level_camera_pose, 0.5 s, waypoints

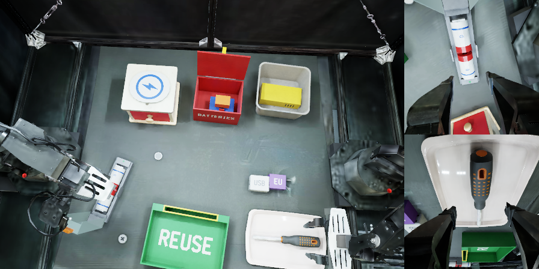R 293 854 -20, -34 94 2, -7 -1 -100, 61. L -256 781 119, -3 100 1, -90 -3 44, 40. Camera 923, 1 95 30, 100 -1 0
R573714245466594502493499400061 L436695280497600501410497544040

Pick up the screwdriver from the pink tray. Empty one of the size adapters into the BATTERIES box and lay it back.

R573713245466594502493499400062 L440712289494598484406500535040
